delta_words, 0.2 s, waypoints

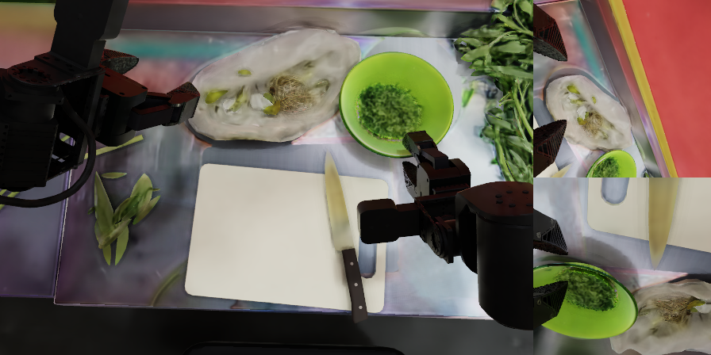R 220 833 269, -9 77 63, -11 -64 76, 32. L -125 623 300, 29 77 57, 89 0 -45, 69. Camera 890, 0 96 27, 100 0 0

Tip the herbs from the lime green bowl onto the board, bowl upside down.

R left 1 down 5 away 2 tipaway 0 close 1 L open 1
